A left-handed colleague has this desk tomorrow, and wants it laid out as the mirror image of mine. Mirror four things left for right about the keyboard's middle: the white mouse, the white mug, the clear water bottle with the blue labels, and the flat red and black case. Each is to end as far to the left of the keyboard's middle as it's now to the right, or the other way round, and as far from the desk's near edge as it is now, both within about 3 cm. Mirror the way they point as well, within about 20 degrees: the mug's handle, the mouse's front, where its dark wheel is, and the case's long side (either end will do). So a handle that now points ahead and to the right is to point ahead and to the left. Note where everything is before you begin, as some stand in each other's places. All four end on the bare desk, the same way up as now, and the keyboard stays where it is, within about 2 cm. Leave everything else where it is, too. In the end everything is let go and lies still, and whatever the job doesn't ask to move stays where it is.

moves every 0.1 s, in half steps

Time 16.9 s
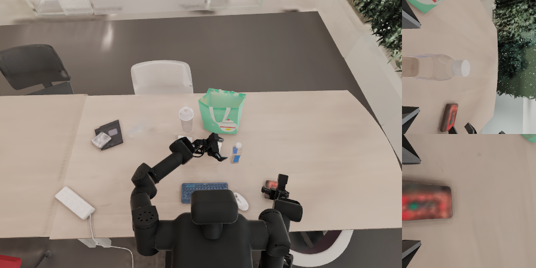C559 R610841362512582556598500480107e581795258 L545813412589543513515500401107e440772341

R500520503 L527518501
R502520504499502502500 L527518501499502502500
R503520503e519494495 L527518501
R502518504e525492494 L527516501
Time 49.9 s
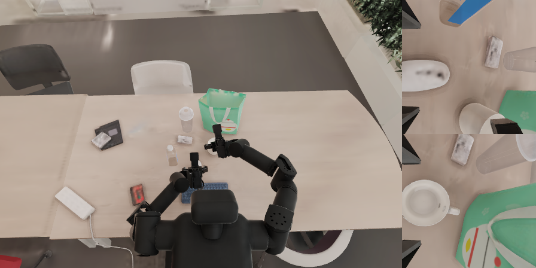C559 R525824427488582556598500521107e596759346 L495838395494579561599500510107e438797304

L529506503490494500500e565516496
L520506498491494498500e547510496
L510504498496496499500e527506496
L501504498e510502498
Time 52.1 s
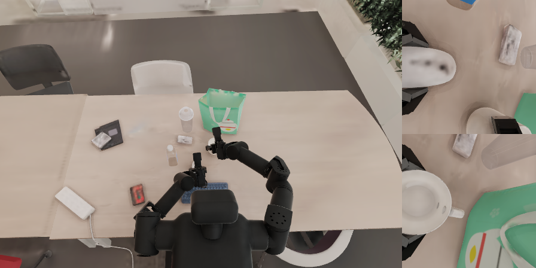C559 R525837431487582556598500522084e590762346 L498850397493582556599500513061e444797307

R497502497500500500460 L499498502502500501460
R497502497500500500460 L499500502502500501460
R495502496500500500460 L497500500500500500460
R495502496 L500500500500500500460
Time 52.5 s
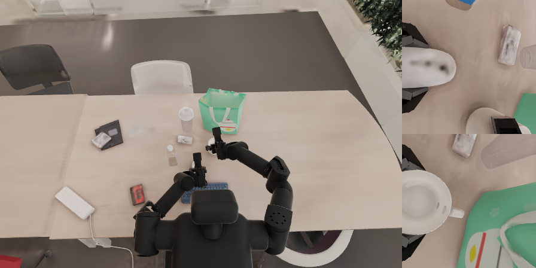C559 R525837431488582557598500522084e590762346 L498850397493582557599500513060e444797307

R497484497 L500482500
R497468497 L500464500
R500442503 L495442496
R502424510 L489432491
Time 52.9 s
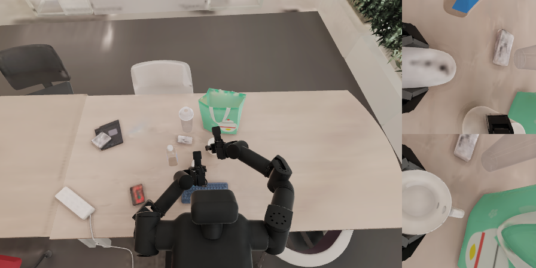C559 R525831429488583555597499522084e592761346 L497842396492582556599501513060e442797307

R500426513 L475436470e462496487
R501434511 L463444447e448498469
R501442508 L459454442
R501446508 L464458446
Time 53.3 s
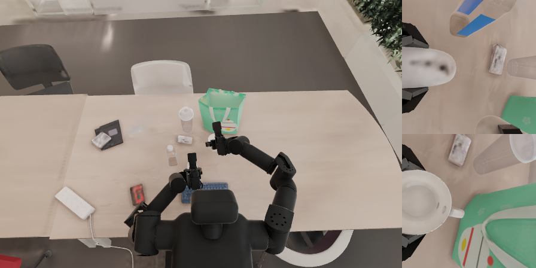C559 R525821429488582555597500522084e594757348 L490831387492582557599500513060e434796302

R501464508 L478476470
R502480510 L492492491
R503492505
R502492507
R502492507
R502492507
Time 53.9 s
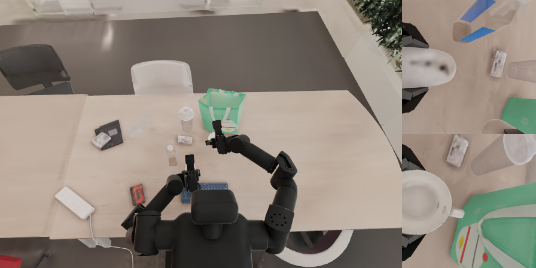C559 R525818430487582556597500522084e595756348 L489829384492582557599500513060e432796299

R502492504
R502494504
hold
hold
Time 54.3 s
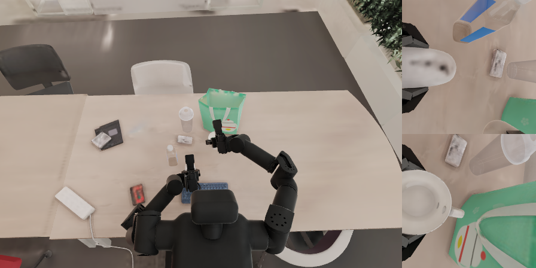C559 R525817430487582556598500522084e596756347 L489829384492582557599500513060e431796299

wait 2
R505508494500502500490e507506495
R524526476502512501490e523524478
R548552446502522501490e543548453
R570572415500530500490e559562429
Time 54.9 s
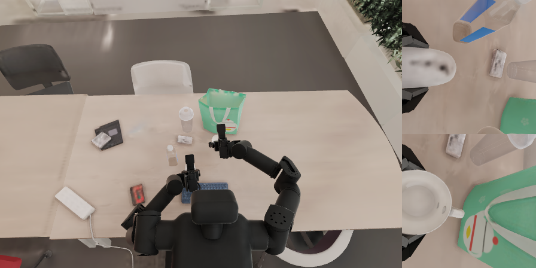C559 R532822425494580560600500510084e601761342 L489829384492582557599500513060e431796299

R579572392499536502490e566562414
R582562376496538502490e567554407
R577550372493536502490e560540409
R560534389494528501490e547526425
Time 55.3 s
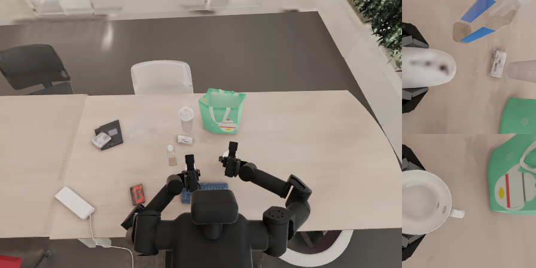C559 R549832403510581558598500483084e613770326 L489829384492582557599500513060e431796299

R536520426494516501490e528514453
R512510466497506500490e511506480
R503504490
R499502494
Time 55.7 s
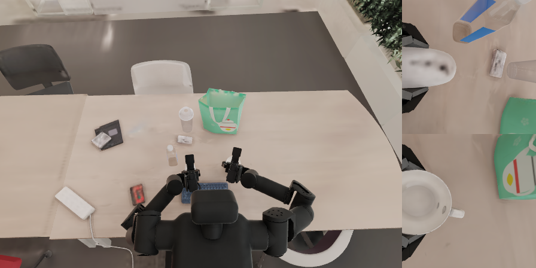C559 R552833397513582556597500477084e616771321 L489829384492582557599500513060e431796299

R499504494
R499504494
R499504494
R499504494
hold
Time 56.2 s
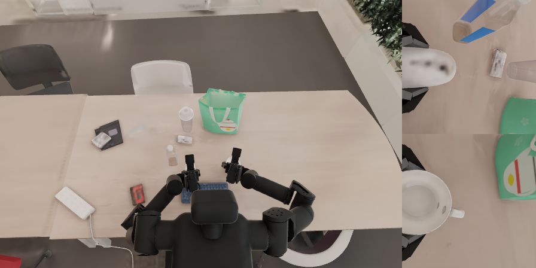C559 R552834396513582556597500478084e616771320 L489829384492582557599500513060e431796299

hold
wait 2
L500500500502502501490e494498501
L503500500506508502490e478490505
L503498500512518504490e453478511
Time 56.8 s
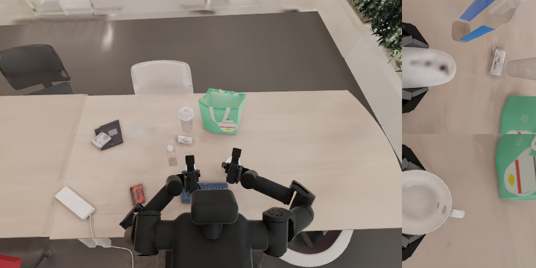C559 R552834396513582556597500478084e616772320 L489829384494580559600501509060e428794300

L499500494515526507490e432464515
L494506485517534508490e413448515
L487514469514540508490e403434512
L472524452510542510490e398418506
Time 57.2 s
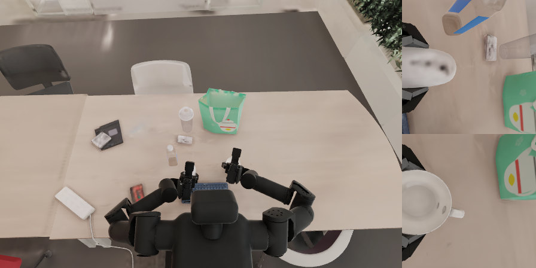C559 R552834396513582556597500478084e616772320 L487831380507574567599505484060e411783302

L459530436504542508490e399406498
L444534419497540507490e405396488
L431532407492534507490e414390480
L426526400489528504490e427388470
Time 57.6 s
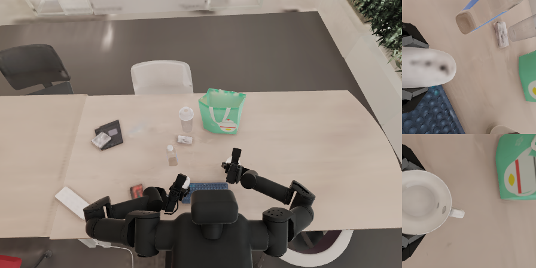C559 R552834396513582556597500478084e616772320 L476837363522576561591507458060e393762299

L426518400486524502490e440394462
L433508408486518499490e454404458
L444500422487510497490e468420459
L458496441488506498490e481440467
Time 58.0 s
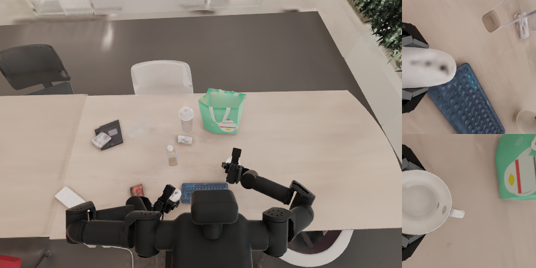C559 R552834396513582556597500478084e616772320 L464839345530581550585501448060e384745292

L476496466493502499490e489464481
L490498487e496486492
hold
hold
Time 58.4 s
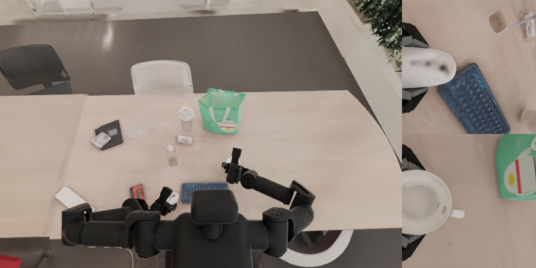C559 R552834396513582556597500478084e616772320 L462839342530582549585500448060e383741290

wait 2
R499504502 L500512500
R499508502 L500524500
R499508502 L501526496500502500490
R497508500 L501526496
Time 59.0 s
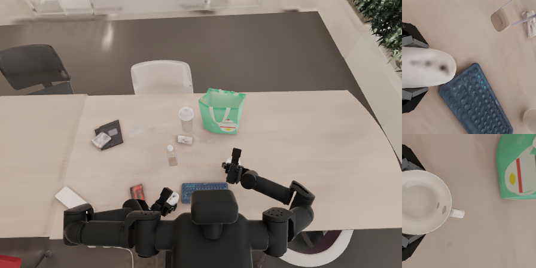C559 R552835396513582556597500478084e616772320 L462842343530582549585501447060e383743290

R497508500 L498530496
R497508500497500500490 L498532496
R497506500 L500520497
R496504502 L503520497
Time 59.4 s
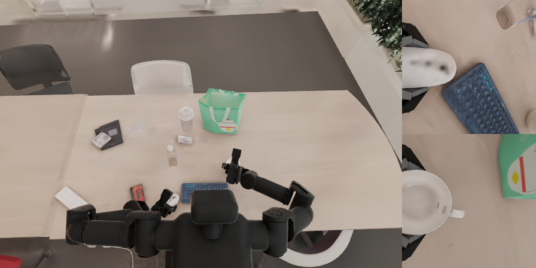C559 R552836396513582555597499477084e616772320 L462847342530582549585501447060e384746291

R495504503 L501526498
R496504502502498501524 L501520496498500499527
R496502502502498501524 L500508497500500500527
R500502500500500500521 L501502498500500500524
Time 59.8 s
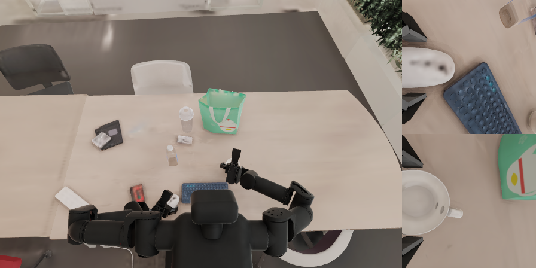C559 R552837397513582556598500478103e615772320 L462849342531582549585500447081e385748291

R498502499497500500507 L501502498500500500508
hold
hold
hold
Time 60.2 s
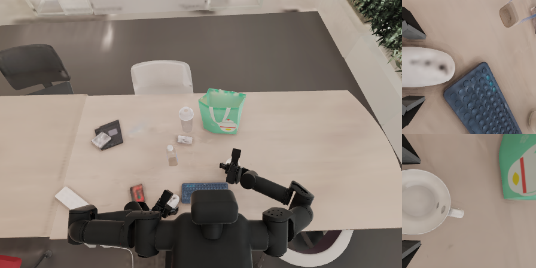C559 R552837396513582555598500478107e615772320 L462850342531582549585500447086e385748291

hold
R498482496 L498484496500500500521
R498464490 L495468493500500500521
R497442488 L492448491500500500516
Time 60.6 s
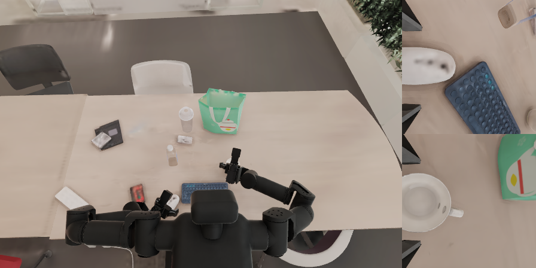C559 R551832395513583555598500478107e616771321 L461846341531582549585500447105e384744290

R498432486 L492436494
R499424492 L494428498
R500420497e519462518 L499426502
R499450502e513472516 L500454503
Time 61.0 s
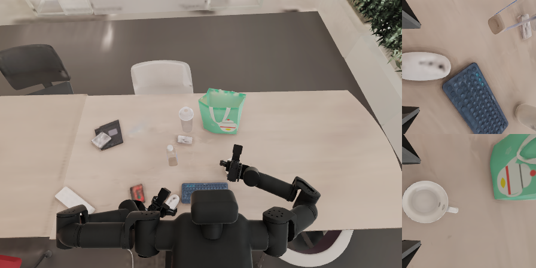C559 R551818393512583555597500478107e619766322 L461833339531582549585500447107e382735286

R500480503 L501482506
R503502497
hold
hold
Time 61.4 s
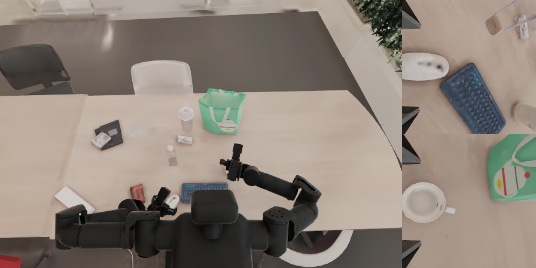C559 R551817393512582555598500478107e620765323 L461832340531582549585500447107e381734286

hold
hold
hold
hold
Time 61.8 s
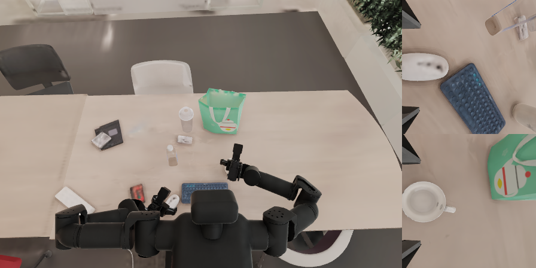C559 R551817393513582555598500478107e620765323 L461832340531582549585500447107e381734286

hold
hold
hold
hold
